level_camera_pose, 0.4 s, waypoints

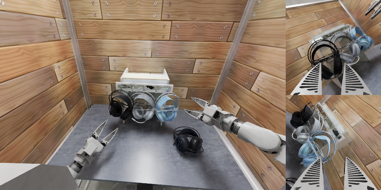R 288 371 566, -40 17 90, 49 -79 37, 69. L -182 512 529, 47 -22 85, 78 55 -29, 68. Base. Camera 685, 1 48 88, 100 -2 0
R572593392460517590549421537069 L455628382547478585578555471068 B500500500

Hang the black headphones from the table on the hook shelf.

R572593392460518590549421538070 L454628382547478586578555471070
